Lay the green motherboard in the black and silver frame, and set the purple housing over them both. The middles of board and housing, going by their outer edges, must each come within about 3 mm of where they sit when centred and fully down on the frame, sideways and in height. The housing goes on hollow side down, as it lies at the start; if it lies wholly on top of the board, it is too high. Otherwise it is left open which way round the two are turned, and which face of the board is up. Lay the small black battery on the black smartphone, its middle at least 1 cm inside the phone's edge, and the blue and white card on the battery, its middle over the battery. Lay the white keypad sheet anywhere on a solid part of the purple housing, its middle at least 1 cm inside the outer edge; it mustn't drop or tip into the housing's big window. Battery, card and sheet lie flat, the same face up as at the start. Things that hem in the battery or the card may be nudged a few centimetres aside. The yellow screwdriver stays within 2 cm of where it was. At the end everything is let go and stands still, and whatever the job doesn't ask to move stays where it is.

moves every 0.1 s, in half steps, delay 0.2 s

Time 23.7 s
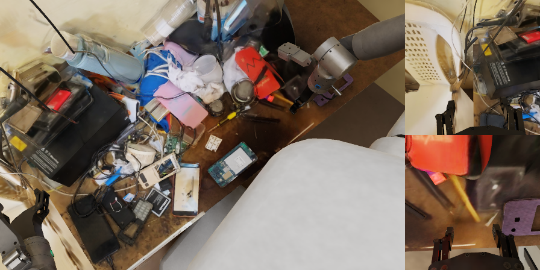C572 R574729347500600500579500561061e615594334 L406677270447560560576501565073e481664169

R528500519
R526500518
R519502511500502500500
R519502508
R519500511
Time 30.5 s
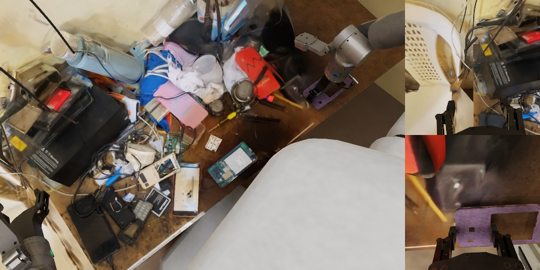C572 R585730353501600500580499560052e616592333 L406677270447560560576501565073e481664169

R470498484
R480500491
R480500491
R478498490
R470498484
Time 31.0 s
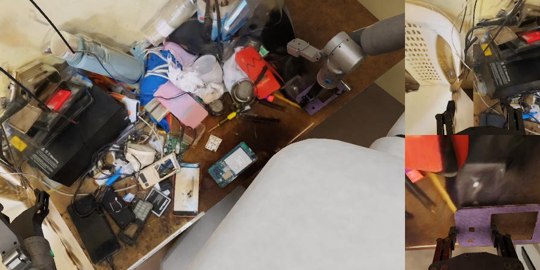C572 R580730349501600500580500560052e616593333 L406677270447560560576501565073e481664169

R470498484
R471498483
R471498483
R470498484
R470500484
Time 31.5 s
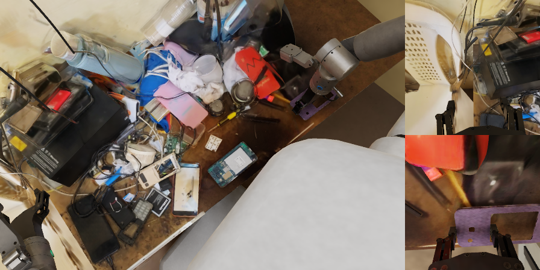C572 R576730345501600500580499560052e615594334 L406677270447560560576501565073e481664169

R471500485
R471498485
R470498484
R470498484
R471498483
